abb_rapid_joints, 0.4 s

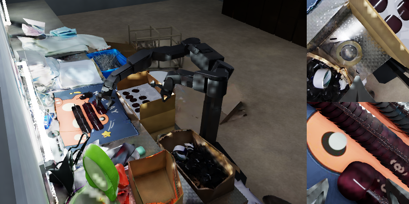R joints -83 4 107 -23 -89 24 39, 717 -51 41, 46 31 -83, 71 -69 14, 75. L joints 115 -51 -113 124 109 34 -64, 374 188 169, 17 -13 -98, -57 -82 1, 0. Camera 914 1482 1116, -28 -78 -56, -94 34 0
T_ROB_R: MoveAbsJ [-83.4,3.8,107.5,-23.5,-88.8,24.2,38.8], vmax, fine, tool0;
T_ROB_R: g_MoveTo 74.7;
T_ROB_L: MoveAbsJ [115.2,-50.8,-112.8,124.2,109.2,33.5,-64.3], vmax, fine, tool0;
T_ROB_L: g_MoveTo 0.0;

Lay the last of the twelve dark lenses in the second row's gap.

T_ROB_R: MoveAbsJ [-82.5,2.6,107.9,-21.2,-88.2,25.1,38.1], vmax, fine, tool0;
T_ROB_R: g_MoveTo 76.2;
